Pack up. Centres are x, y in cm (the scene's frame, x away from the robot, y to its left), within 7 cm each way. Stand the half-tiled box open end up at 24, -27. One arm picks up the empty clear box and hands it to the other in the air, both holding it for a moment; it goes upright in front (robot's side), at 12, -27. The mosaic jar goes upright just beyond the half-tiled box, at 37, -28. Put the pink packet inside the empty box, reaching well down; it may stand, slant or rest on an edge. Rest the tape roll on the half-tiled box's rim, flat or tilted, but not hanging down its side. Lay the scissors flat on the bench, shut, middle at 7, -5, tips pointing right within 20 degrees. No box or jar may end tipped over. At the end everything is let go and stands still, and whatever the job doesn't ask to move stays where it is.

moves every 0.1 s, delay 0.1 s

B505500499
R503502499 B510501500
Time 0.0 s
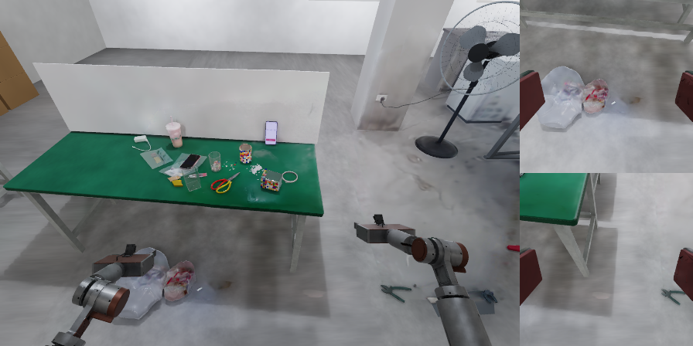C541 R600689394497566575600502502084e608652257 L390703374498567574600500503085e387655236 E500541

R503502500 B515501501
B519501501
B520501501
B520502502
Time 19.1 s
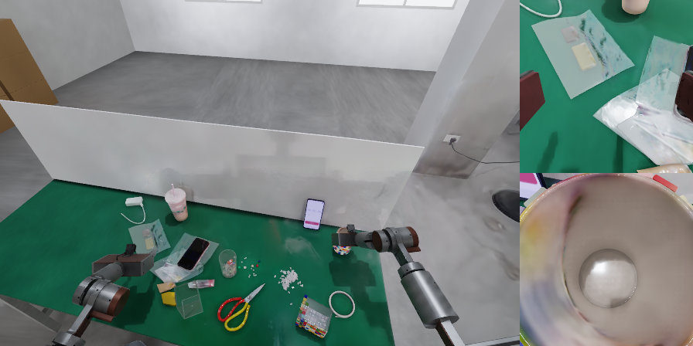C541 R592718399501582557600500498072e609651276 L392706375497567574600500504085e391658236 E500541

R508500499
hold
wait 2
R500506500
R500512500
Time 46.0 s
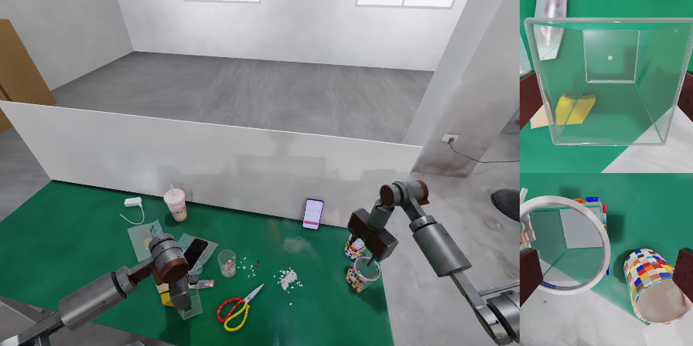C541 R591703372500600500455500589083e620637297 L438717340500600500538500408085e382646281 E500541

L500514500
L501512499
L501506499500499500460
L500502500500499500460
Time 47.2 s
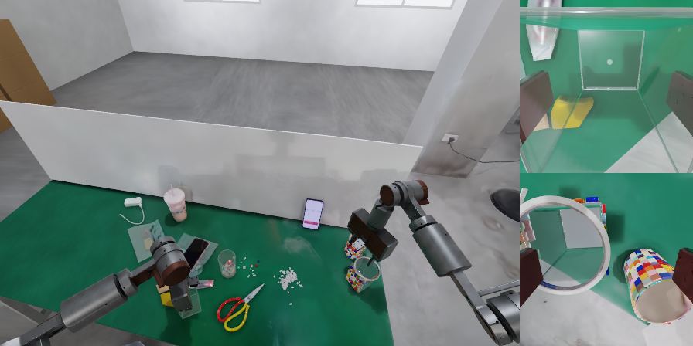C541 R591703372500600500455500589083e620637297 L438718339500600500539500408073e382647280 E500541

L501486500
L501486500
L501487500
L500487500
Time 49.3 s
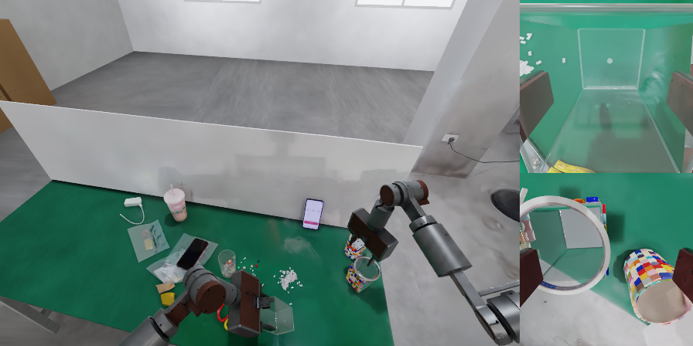C541 R591703372500600500455500589083e620638296 L510709323563578502503500400073e416657255 E500541

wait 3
R488504494500501502500e497505494
R458515476500503510500e489518479
R424524453498506519500e480531459
R401524432495511525500e472538442
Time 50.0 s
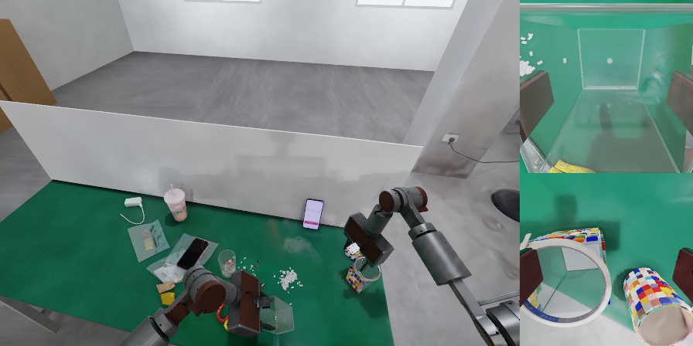C541 R580706366490599500459496591083e618642290 L510709324563578502503500400073e416657255 E500541

R395513422493515528500e469537429
R402498422492517529500e468531424
R420487431491518526500e471522427
R444485446490516521500e476513440
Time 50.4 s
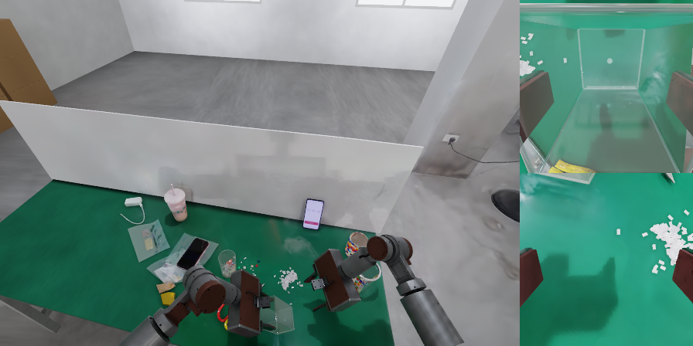C541 R538709334451587498484494599083e606655263 L510709324563578502503500400073e416657255 E500541

R467487468494510513500e485506463
R488495487498504505500e494502485
R498500497
hold
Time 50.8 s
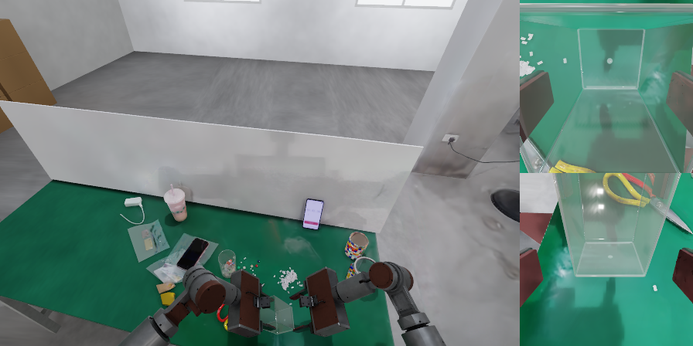C541 R526705323437578499497500600083e600658248 L510709324563578502503500400073e416657255 E500541

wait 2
R496503501
R492506501
R491507501
R492506501
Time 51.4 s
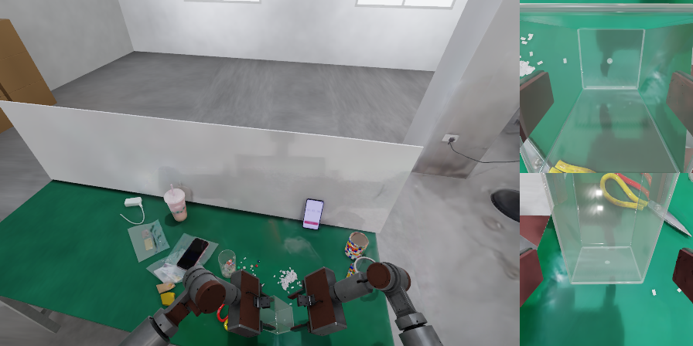C541 R524706323437578499498500600083e599658248 L510709324563578502503500400073e416657255 E500541

R494506500
R495507500
R496506500
R496505500
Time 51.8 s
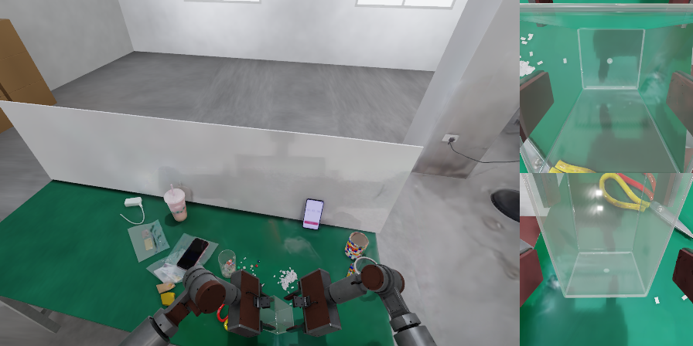C541 R522708324437578499498500600083e597658248 L510709324563578502503500400073e416657255 E500541

R496505500
R496504500
R497504500
R498504500
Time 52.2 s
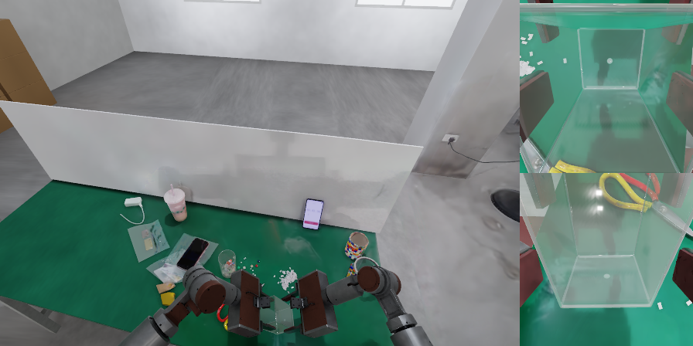C541 R520710324437578499498500600083e596658248 L510709324563578502503500400073e416657255 E500541

R498503500
R498503500
R498503500
R498502500
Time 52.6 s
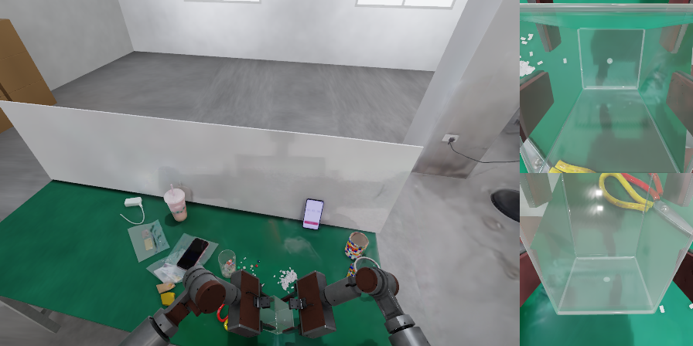C541 R519712324437577499498500600083e596658248 L510709324563578502503500400073e416657255 E500541

R498502500
R498502500
R498502500
R499502500
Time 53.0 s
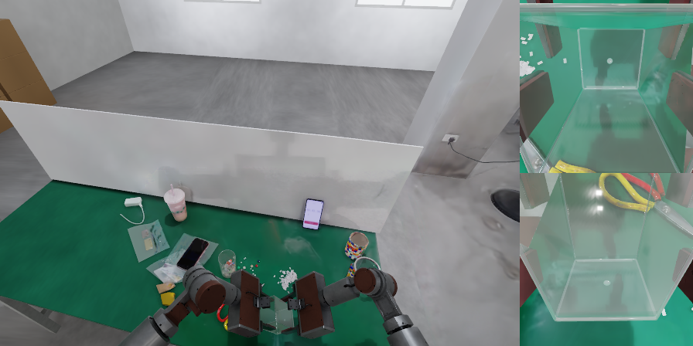C541 R518712324437577499498500600083e595658248 L510709324563578502503500400073e416657255 E500541

R498502500
R498503500
R498503500
R499502500
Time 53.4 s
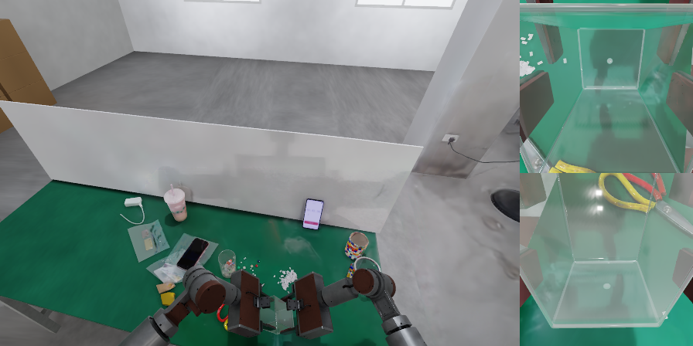C541 R518713323437577499498500600083e595658248 L510709324563578502503500400073e416657255 E500541

R499502500
hold
R499501500500501500460
R500500500500501500460
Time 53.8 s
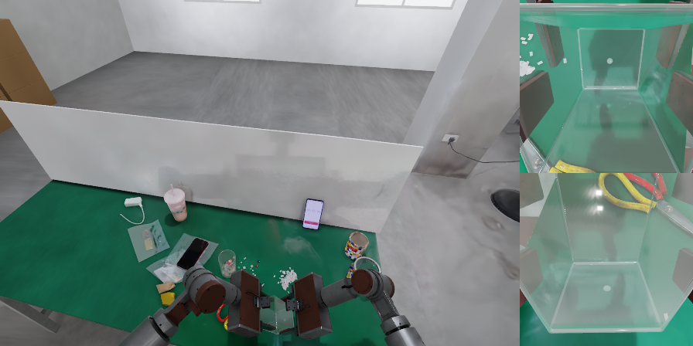C541 R517714324437578500498499600070e595658248 L510709324563578502503501400073e416657255 E500541

R500500500500500500460
R500500500500500500460
R500500500500500500460
hold
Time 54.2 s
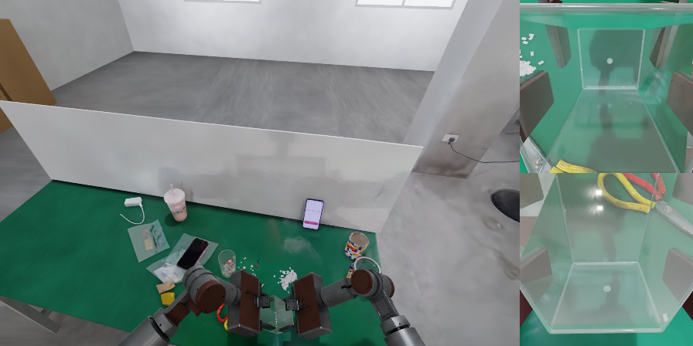C541 R517714324437578500498499600070e594658248 L510709324563578502503501400073e416657255 E500541

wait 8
L500500500500500500514
L500500500500500500513
L500500500500500500509
hold
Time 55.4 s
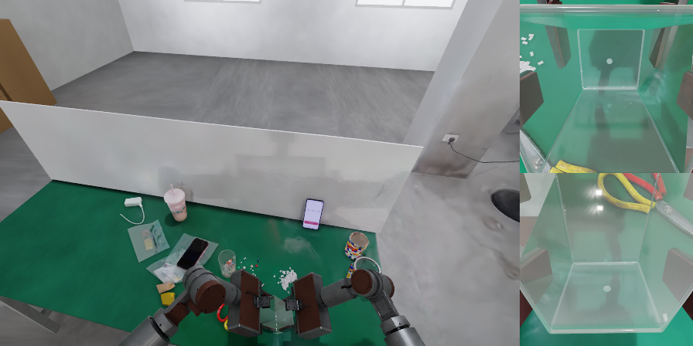C541 R517714324437578500498499600070e594658248 L510709324563578502503501400086e415657255 E500541

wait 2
L497495500
L493491500
L491490500e482500509
L491489500e478500512
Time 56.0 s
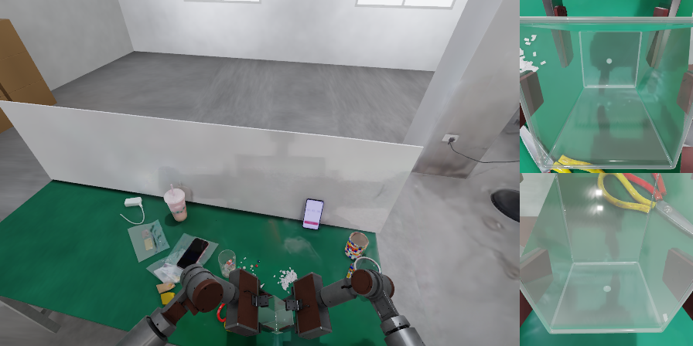C541 R517714324437578500498499600070e594658248 L509706323563578502503500400086e414657255 E500541

L490490501
L491490500
L491490500
L491490500e485499508
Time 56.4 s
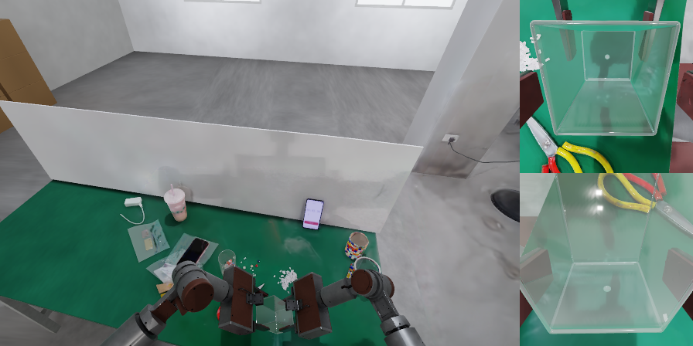C541 R517714324437578500498499600070e594658248 L505702323563578502503500400086e408657258 E500541

L491490500e483499509
L490490500
L494494500
hold
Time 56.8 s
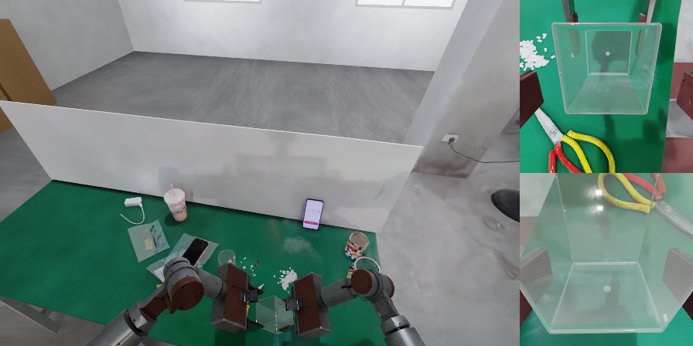C541 R517714324437578500498499600070e594658248 L501697323563578502503500400086e403657260 E500541

hold
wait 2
L495505505500500501500e500500502
L481516517500500503500e497499506
L462529531501500505500e492497511
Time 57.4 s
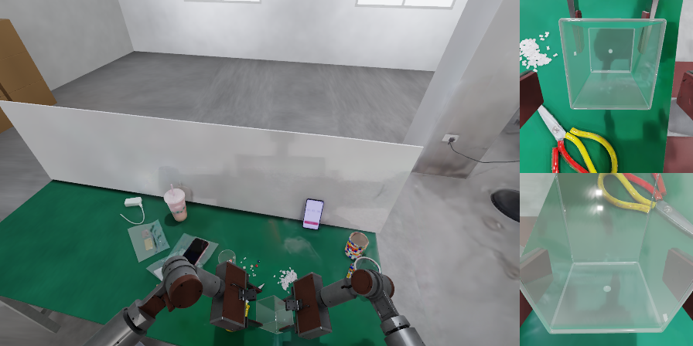C541 R517714324437578500498499600070e594658248 L499699325562578502503501400086e402656261 E500541

L445537542501500507500e489495515
L431541548500500507500e488493518
L424539547499499504500e487492520
L423534543498498502500e487492519
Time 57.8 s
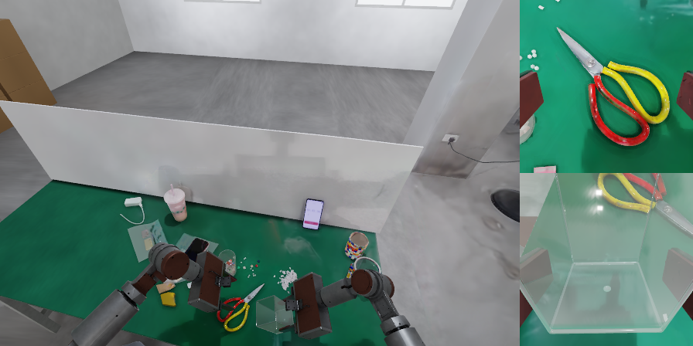C541 R517714324437578500498499600070e594658248 L470717344555584502501501400086e397654268 E500541

L428527536499498500500e488491519
L436520529499497497500e488491517
L449514521500497496500e491492514
L464508515501498496500e493494510
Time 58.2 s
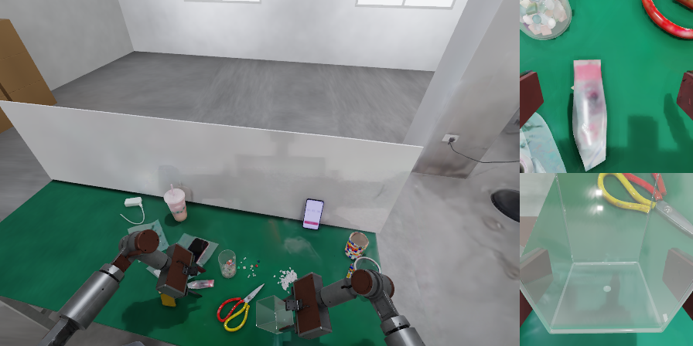C541 R517714324437578500498499600070e594658248 L442727356557582502504500400086e393651274 E500541

L479504509500498497500e496496507
L492501504e499498503
hold
hold
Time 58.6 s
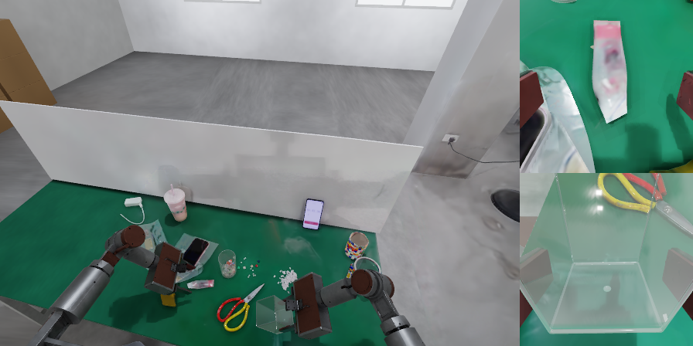C541 R517714324437578500498499600070e594658248 L437728359559581503506500400086e391649276 E500541

hold
hold
L501506499500499501462
L501512498500498500462
L501508499500498500481
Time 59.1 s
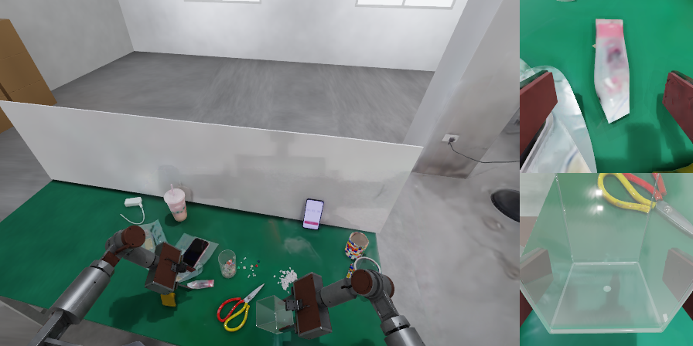C541 R517714324437578500498499600070e594658248 L437729359559581504507500400061e391649276 E500541

L504507500
L507510500
L508510500
L506507500
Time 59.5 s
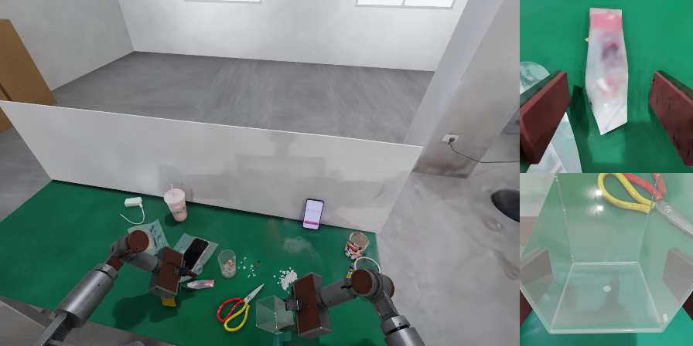C541 R517714324437578500498499600070e594658248 L439734358559581505509500400051e393650276 E500541

L504504501
L502503500
L501502500500500500460
L501500500500500500460
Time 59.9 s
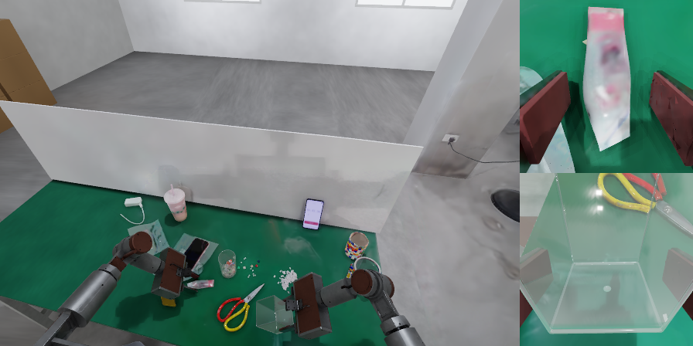C541 R517714324437578500498499600070e594658248 L440735358559581505509500400032e394650277 E500541

L501500500500500500469
L500500500500500500473
L500500500500500500473
L500500500500500500473
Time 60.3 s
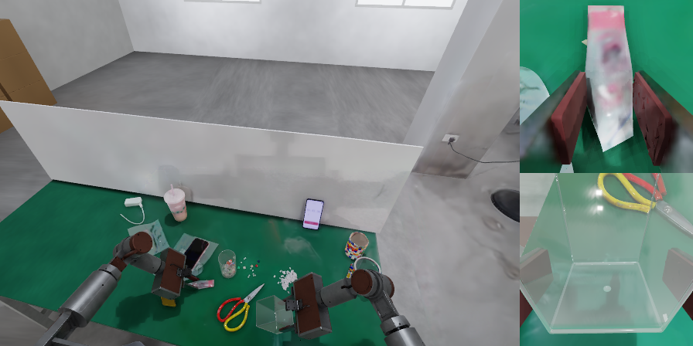C541 R517714324437578500498499600070e594658248 L440735358559581505509500400028e394650276 E500541

L500496500
L500491500
L500490500500500504490
L500490500500500508490
L500490499500501509490
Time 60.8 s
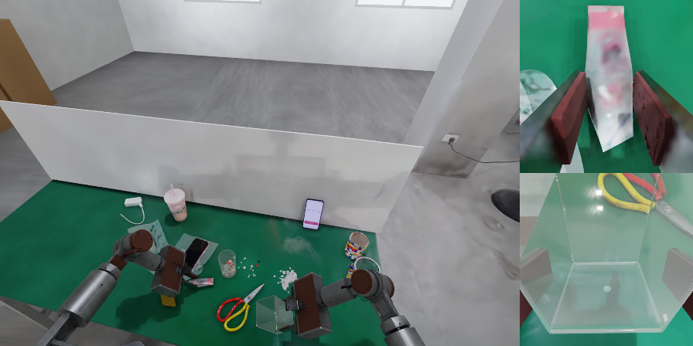C541 R517714324437578500498499600070e594658248 L440731359554584505509500400028e395650276 E500541

L500490499499501509490
L500489500499500509490
L499489500500500509490
L499490500500501508490
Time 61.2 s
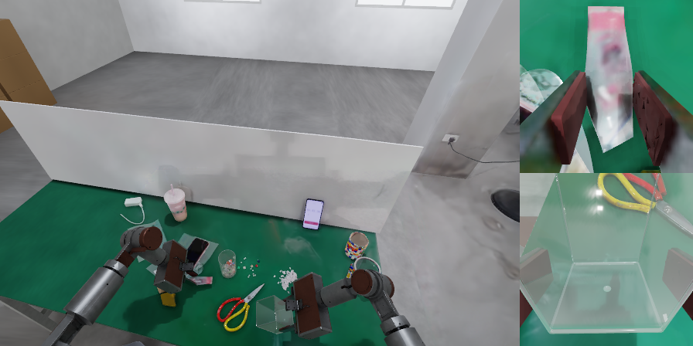C541 R517714324437578500498499600070e594658248 L440727358543590504509500400028e397651275 E500541

L500490500500501507490
L500494500500500504490
hold
hold
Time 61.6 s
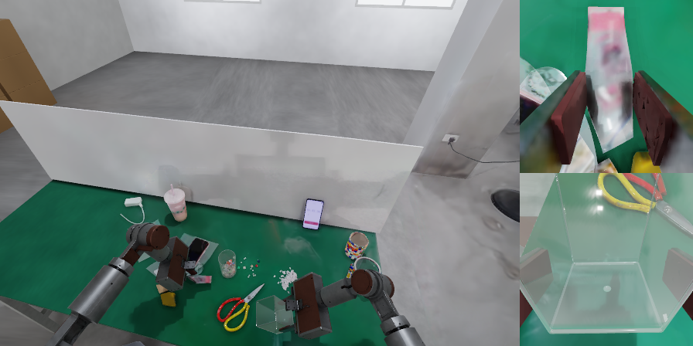C541 R517714324437578500498499600070e594658248 L440724358536593503508501400028e398651275 E500541

hold
L501500500499499500490e500500501
L505499498498498499490e501499502
L509497496496496498490e503499502
L513495494493493497490e504499504
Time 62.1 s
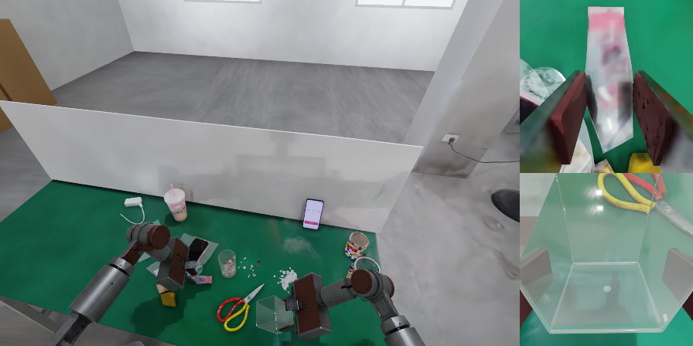C541 R517714324437578500498499600070e594658248 L441723358536593502510498401028e399650276 E500541

L518493492492491497490e504498505
L521491491491490497490e505498505
L523490489488489496490e506497506
L526488487487488496490e507497507
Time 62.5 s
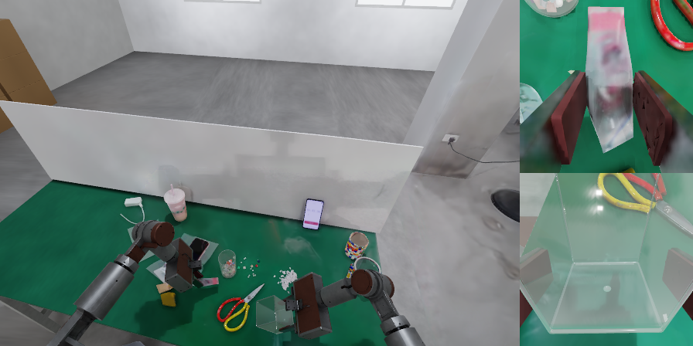C541 R517714324437578500498499600070e594658248 L449720354541591495524484404028e401650277 E500541

L528485486485487497490e508497507
L529484484484487497490e508496508
L530482483483486498490e508496508
L529481482482486499490e509496508
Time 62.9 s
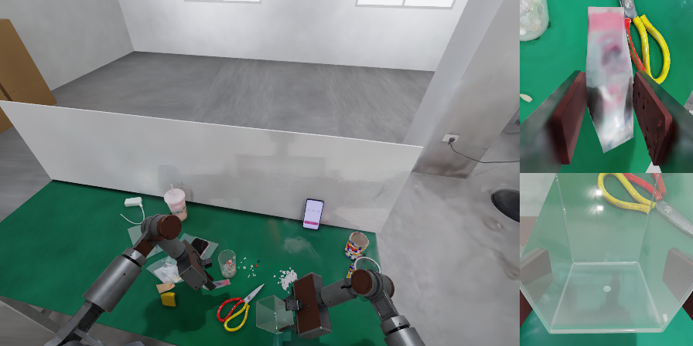C541 R517714324437578500498499600070e594658248 L461714348548586484542462418028e404648281 E500541

L528479482482487499490e509496508
L528477480481488500490e509495509
L525478480481489502490e509495509
L524478480481489503490e510495508
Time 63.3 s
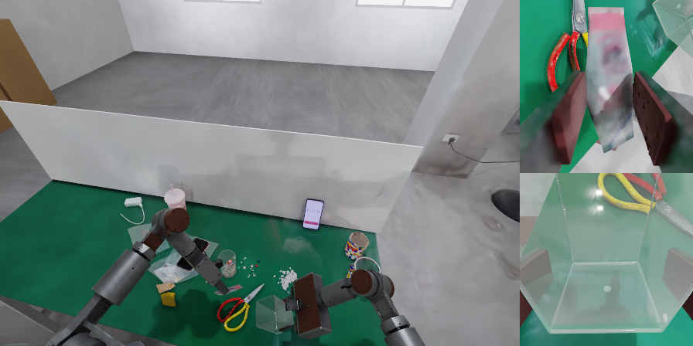C541 R517714324437578500498499600070e594658248 L474704338553579469558439446028e408646285 E500541

L522477481482490503490e509495508
L520477481482491504490e509495508
L517478482483492505490e508495508
L516478483484493505490e508495507
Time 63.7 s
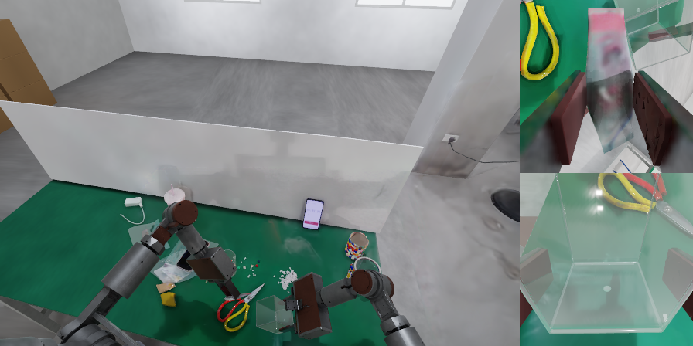C541 R517714324437578500498499600070e594658248 L482695331554572458567432470028e412644287 E500541

L513480484485494505490e507495506
L511482486487495505490e507496506
L509485488489496505490e506496505
L507487489491497505490e505497504
